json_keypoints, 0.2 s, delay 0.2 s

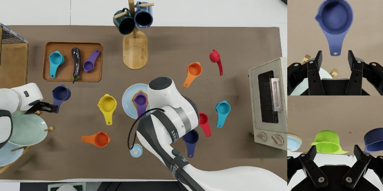R 348 -102 63, -58 -13 -81, 20 -98 1, 88. L 489 420 90, -1 0 -100, -27 -96 0, 55. Camera 461 -5 753, 11 0 -99, 0 -100 0
{"right": {"points": [417.0, -86.2, 159.9, 337.2, -48.9, 62.3, 358.5, -154.4, 63.9]}, "left": {"points": [490.3, 420.2, 209.9, 479.2, 384.2, 90.0, 499.4, 456.0, 89.8]}}

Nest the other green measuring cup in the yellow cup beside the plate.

{"right": {"points": [358.4, -98.5, 188.0, 293.8, -73.9, 76.1, 348.0, -166.9, 76.1]}, "left": {"points": [490.2, 420.2, 210.0, 479.3, 384.4, 90.2, 499.3, 455.7, 89.9]}}
